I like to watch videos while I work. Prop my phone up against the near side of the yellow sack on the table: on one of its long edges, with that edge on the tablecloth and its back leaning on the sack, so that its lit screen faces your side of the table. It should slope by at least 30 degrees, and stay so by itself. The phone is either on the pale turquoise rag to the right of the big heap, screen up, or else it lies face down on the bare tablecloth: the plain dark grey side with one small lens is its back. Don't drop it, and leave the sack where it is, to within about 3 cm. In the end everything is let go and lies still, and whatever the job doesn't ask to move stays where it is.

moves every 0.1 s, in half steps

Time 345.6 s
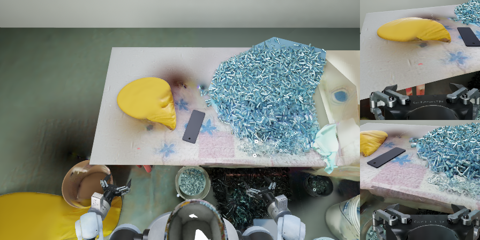C563 R588791315479559578597502524104e577750170 L425790320520557579597501475103e433752175

L514500512
L530498524498500500500
L567492555496502501500e440526543
L594490577496504503500e327478571
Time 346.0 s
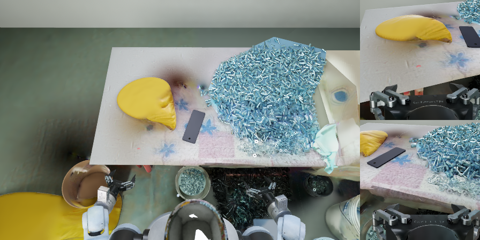C563 R588791315479559578597502524104e577750170 L431790328518559578597501477103e423754182

L618488587496508501500
L626504582488510504500e249440698
L633506589489510506500e298468757
L631506594489508508500e367496785
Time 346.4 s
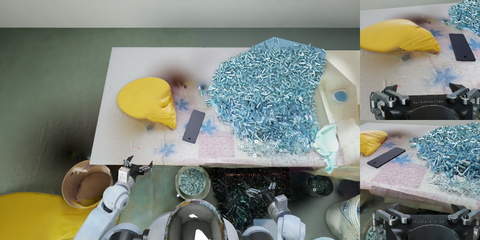C563 R588791315479559578597502524104e577750170 L454789344521563575596499474103e388748213

L624508597489506508500e439518780
L621504603491506507500e497530761
L622502611493506507500e535532748
L627502616493506507500e563526733
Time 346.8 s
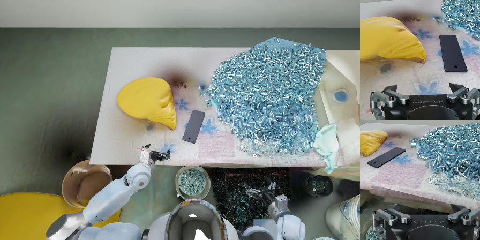C563 R588791315479559578597502524104e577750170 L475792360521569569596499472103e386754256

L627504616495506507500e584516710
L616506612497506507500
L604518600495504505500
L599526596492502503500e595488621
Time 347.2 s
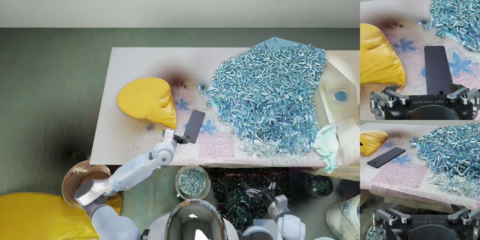C563 R588791315479559578597502524104e577750170 L499794381522572565595500468103e404757289

L591540594492500503500e592482603
L585548592493500505500
L561560572495500505500
L541562555496500503500
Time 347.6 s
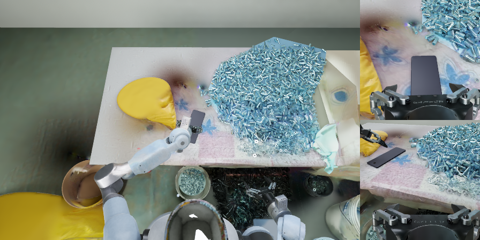C563 R588791315479559578597502524104e577750170 L516804396522575562594500467103e420755304

L517556530e519474532
L506538515e500466528
L496514511
L497506505
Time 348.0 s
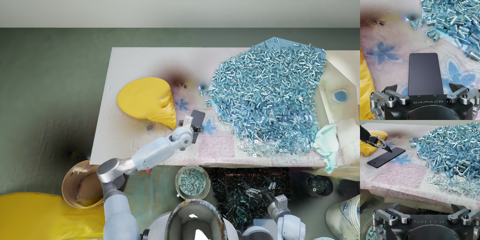C563 R588791315479559578597502524104e577750170 L517810399521576561594500467103e423751308

hold
hold
L502504500
L504508501
L506512501e499474518
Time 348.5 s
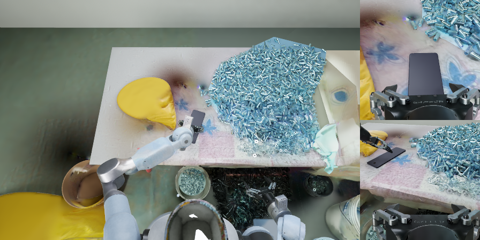C563 R588791315479559578597502524104e577750170 L518811399521576561595500467103e423751308

L504508499e495464523
L497504505
L499508504
L502514500
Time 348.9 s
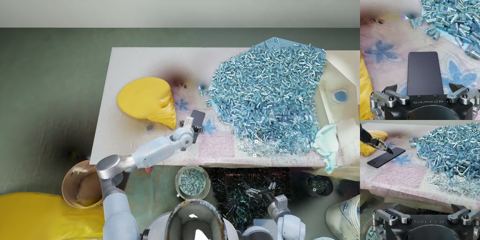C563 R588791315479559578597502524104e577750170 L518813399521576562594500467103e422747311

L504510497e501474518
L504512497e501468520
L499506504
L498512502500498502500
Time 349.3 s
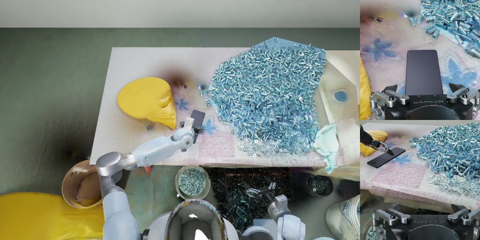C563 R588791315479559578597502524104e577750170 L519815399521576562595500467103e422743313

L502510500
L502510500e501484510
L500514500e500482510
L498510502
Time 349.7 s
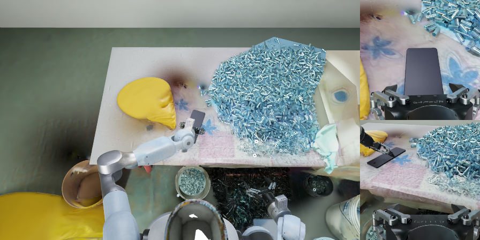C563 R588791315479559578597502524104e577750170 L519817399520576562595501468103e423742314

L500508500
L502508500
L502512500
L502516498e503492506
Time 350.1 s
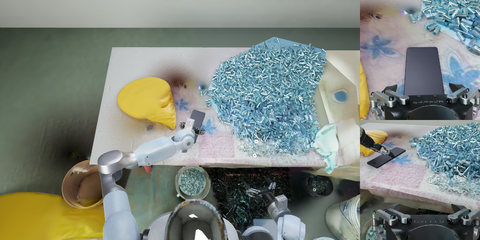C563 R588791315479559578597502524104e577750170 L519818399520576562595501468103e423742315

L502512498e501488508
L500506502
L500506502
L500510500
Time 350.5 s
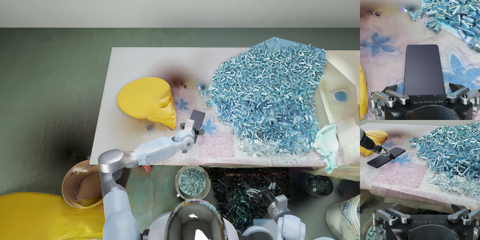C563 R588791315479559578597502524104e577750170 L519820399520576562595501468103e424740315

L502512500
L502514498
L499516496
L499520494
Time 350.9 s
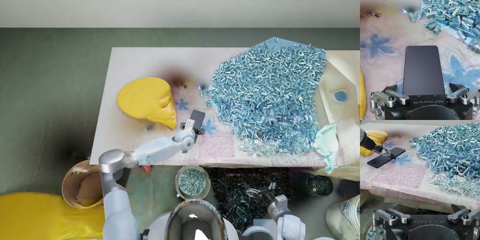C563 R588791315479559578597502524104e577750170 L520820400521575563595500468103e424741315

L500500500500500500500
L500500500
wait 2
L499496496500500500489
L497492492500500500489
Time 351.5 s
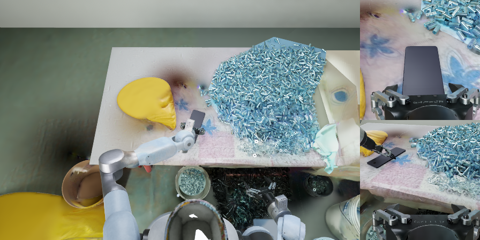C563 R588791315479559578597502524104e577750170 L520820400521575563595500468099e424741315

L497492492500500500460
L497494496500500500460
L498498498500500500460
L498500498500500500460
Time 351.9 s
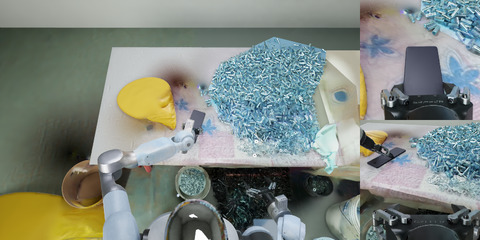C563 R588791315479559578597502524104e577750170 L520819399521575563595500468080e423740315

L498500498500500500460
L500500500500500500460
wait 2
L500488500
L500478500
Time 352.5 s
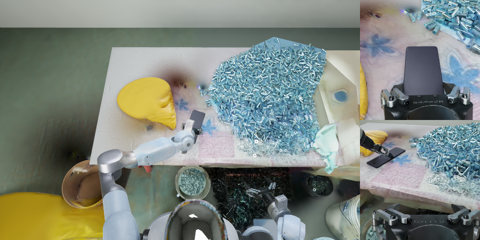C563 R588791315479559578597502524104e577750170 L519818399521576562595500468080e422740315

Re531472491 L500452500502506502490
Re541464488 L501432504506510501490
R499504496 L499418504512526502490
L498418498517540504490
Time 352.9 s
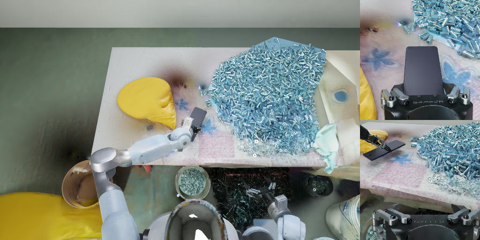C563 R588791315479560578597502525104e581746169 L518807398528573562589504455080e416733315

Re535468493 L485420494519546505490
Re543460491 L482420489519548505490
R480500503499498506500 L471424484519548505490e426412477
R463492512500496514500 L465428481521548505490e429412470
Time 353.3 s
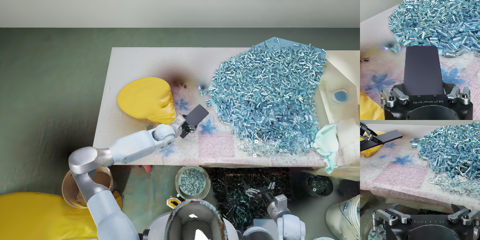C563 R586790316477559577597505525104e586744169 L514793395547566558568515428080e401719310

R423480526500490528489e548504523 L454436477521548507490
R390472537498488539489e564512537 L451444473519548505490
R377472541496486543482 L447450472519548505490
R371468542499484545488 L441456472519546505490
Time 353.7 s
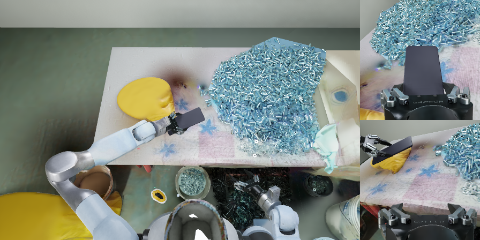C563 R564785323454550574589532534088e593751177 L504783389564561547538528412080e389707301

R371470546499486545484e546544566 L439464471519546505490
R371474546497486547489e549542571 L435468473519544507490
R373480543497484545484 L429474474519544507490
R376482547495486545489 L431476474519546505490e474502463
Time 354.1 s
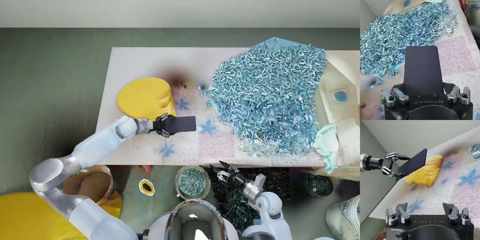C563 R536778332432530567569559543070e597763193 L492777381575559530504541409080e382702293

R376484549495486545484e507558588 L427482474519544505490e479508471
R376486551495486547489e508550592 L429484474519544505490
R384498550492486544485 L431490472517544506490
R387500553492488544490 L432488478519542505490
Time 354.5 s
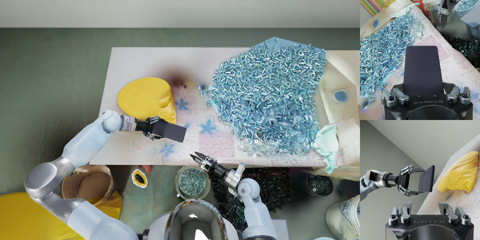C563 R510772343419505558540578549053e593776211 L479776373580559510472552419080e379703289

R408504550494494527488e484534581 L441492485517534506490
R426514546493498509492e504518570 L452492487513528504490e500514498
R456520529494500499493 L469492493509520503490e500518500
R474518518494502499500 L480496499506510499490
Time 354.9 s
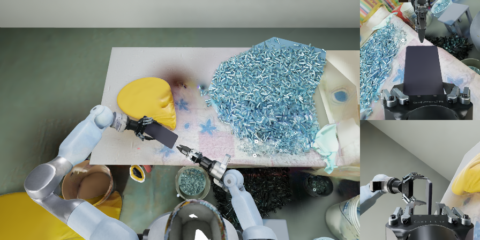C563 R495770351416498555531581550043e589782224 L471775369579561500456557431080e379704289

R498522510492504499500e528492512 L492498501
R507520503494504499500e533488505 L496498501
R512526500493504497500 L498496502
R508524499494502499500
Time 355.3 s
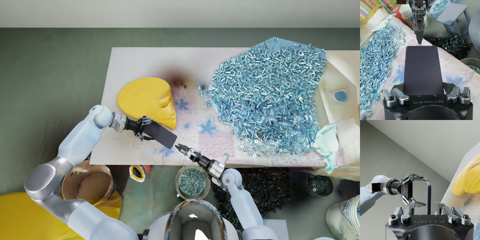C563 R494770352417498555531581550042e591781227 L470775369579561500455558431080e379705288

R510524499494502499500
R510522500493504497500
R508516499494502499500
R504504497
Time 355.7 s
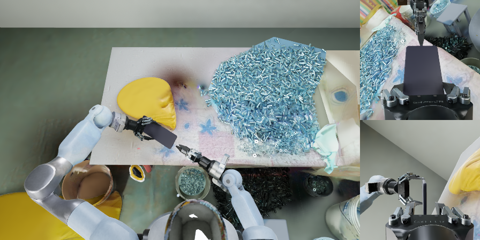C563 R495772352417499556532582548042e592781226 L470775370579561500456558431080e379705288

R502506498
R502506500
hold
hold
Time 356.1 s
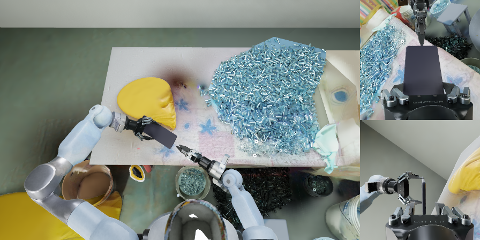C563 R496773351417500556532582547042e592781226 L470775370579561500456558431080e379705288

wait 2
R493500505
R483500511
R465496523502500500495e506504542
R452498531502500500495e504506556
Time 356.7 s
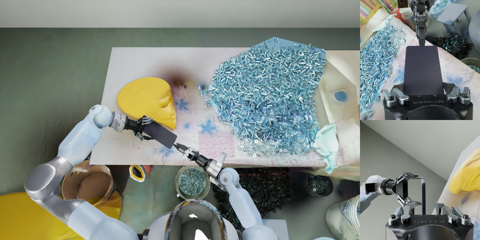C563 R491773355417500556532582547039e591781230 L470775370579561500456558432080e379705288

R454498531502500500488
R459498526500500500491
R472498518500500500491e499502535
R482496513500500500495e513496530
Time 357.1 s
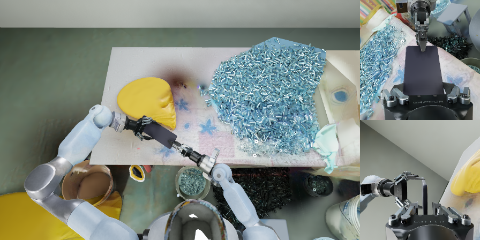C563 R484773359417500556532582547028e590783238 L470775370579561500456558432080e379705288

R493500507500500500471
R496498503500500500473
R500498500502500500484
R500498500502500500492
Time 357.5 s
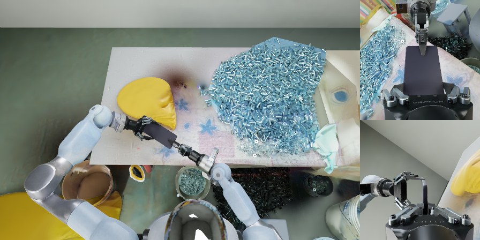C563 R483773359417500556532582547008e591782240 L470775370579561500456558432080e379705288

R500500502500500500492
R500500502500500500492
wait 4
L500500500500500500523
L500500500500500500523
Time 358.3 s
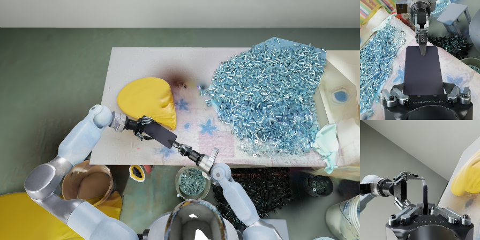C563 R484773360417500556532582547008e591782240 L470774370579561500456558432088e379705288

L500500500500500500521
R498492498 L500504498498500500508
R498492498 L500504498
R498494498 L498504498
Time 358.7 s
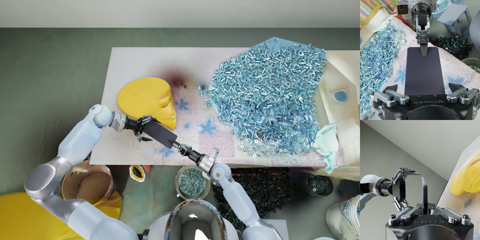C563 R484773360417501556533582547008e591782240 L470774370580561500456558431102e379705288

R500496498 L498504498
hold
L495492495
L492482489500500502500
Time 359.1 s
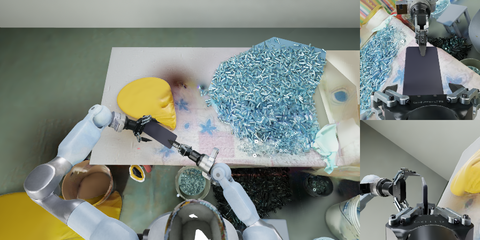C563 R484773360417500556532582547008e592782240 L469774369579561500456557431102e378704287

R500500500511500492492 L490478489510490515500
R500500500522500485492e527488516 L495480491520480525500
R500498500544500471493e538482525 L504472485522478527500e468492432
R498498500564500458493 L507472481522478527500e475496443
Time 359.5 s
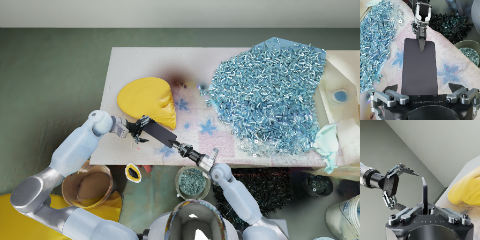C563 R484772360418500557545561565008e597780243 L465771369565574520456557431102e373702277

R498500498575498448492 L506474483522480525500
R500504498582500441493 L504478483520482525500
R500502500586500441492 L504482489515486518500
R498500500584500443493e521484521 L507486491510492511500
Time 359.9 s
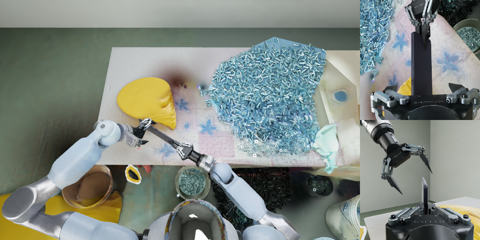C563 R483773359417500556556490582008e605775249 L464768367549580536456558431102e371701271

R501498504584500443493e515488518 L502494498505496505500
R503500504584500443493 L504496497
R503498504586500443493
R503498504586502443492
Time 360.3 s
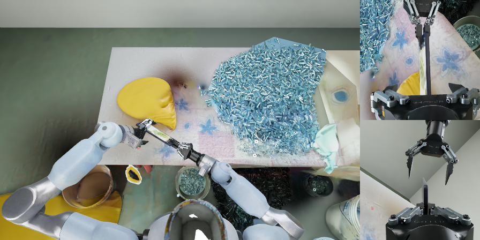C563 R483773359417501556535423553008e609771253 L464768367547580538456558432102e371700271

R503498504585502445493
R500494502585500445493e512488512
R500494502586500443493e510490513
R500494502587500445492
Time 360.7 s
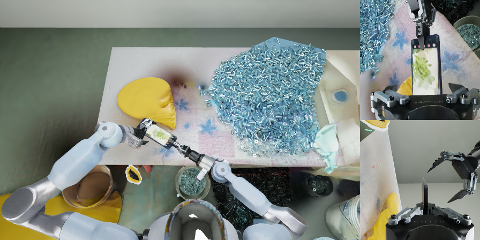C563 R483773359417501556494400493008e612768256 L465768367547580538456558432102e371700271

R502492502576500452493
R500494502562500458492
R500494502544500471493
R500490500528500484493
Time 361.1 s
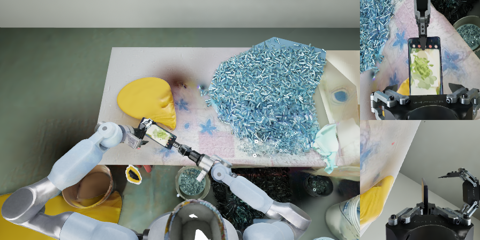C563 R483773359417501556469416456008e615765260 L465768367547580538456558432102e371700271

R502492500513500494492
R500492502
R500492502
R500494502
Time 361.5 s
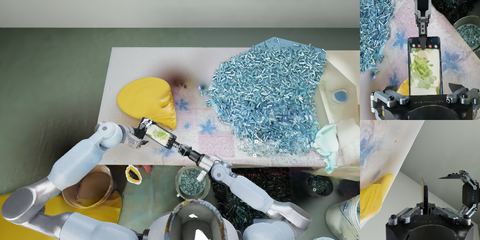C563 R483773359417501556467418453008e615765260 L465767367547580538456558432102e371700271

R500494502
R500494502
R502496502
hold
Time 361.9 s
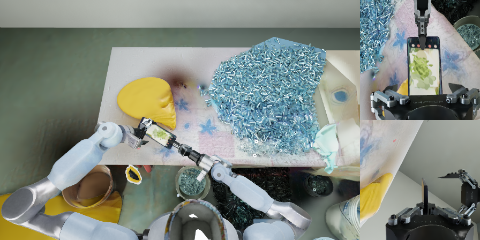C563 R483772359417500556468418453008e615764260 L465767367547580538456558432102e371700271

hold
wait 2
L503512504
L503524508
L508542511498498498500
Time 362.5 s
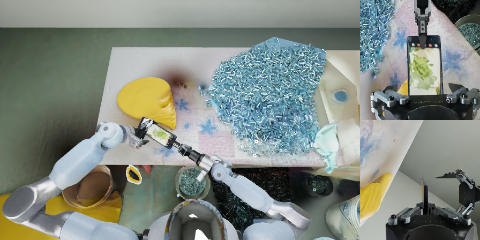C563 R483772359417500556468418453008e615764260 L465770369547579539456559432102e371701272

L511548517
L508540513
L503528510
L501514506498500500490
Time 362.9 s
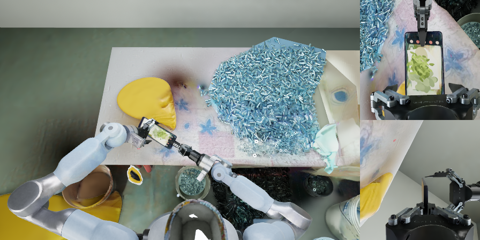C563 R483772359417500556468418453008e615764260 L467775371548579538457559432101e372702276

L498510500498500500490
L498506498498500500492
L500506498
L500506498
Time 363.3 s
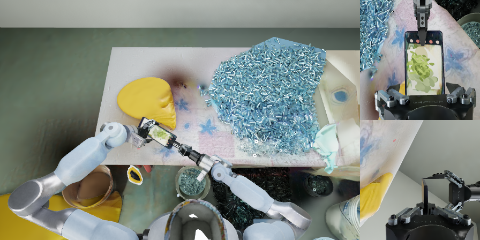C563 R483772359417500556468418453008e615764260 L467775371548579538457559432093e373702276

L498506498
L498504498
L500502498498500500460
L500502498500500500460
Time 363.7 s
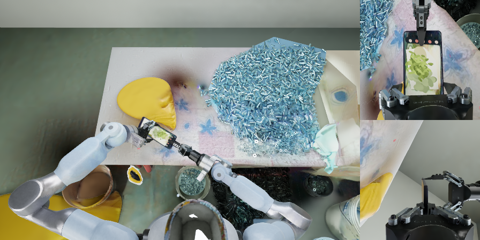C563 R483772359417500557468418453008e615764260 L467776371547580537457558431082e373702276

L500500500500500500460
L500500502500500500460
L500500500500500500460
L500500500500500500460
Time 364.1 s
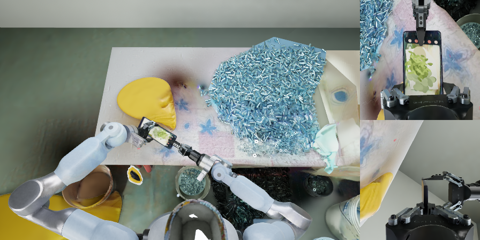C563 R484772359418500557467418453008e615764260 L467776371548580537457558431080e373702276

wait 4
R498500498500500500534
R498500498500500500534
R500502500500500500528
R500504502500500500510
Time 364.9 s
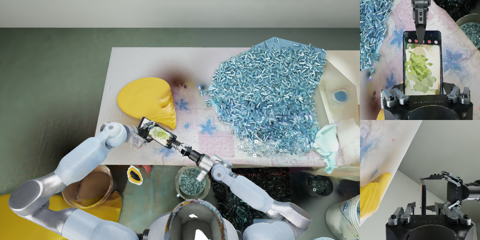C563 R483772359417500556468418453040e615764260 L467776371547580537457558431080e373702276

R500504502
hold
hold
hold
R511502492500500500511 L488500512
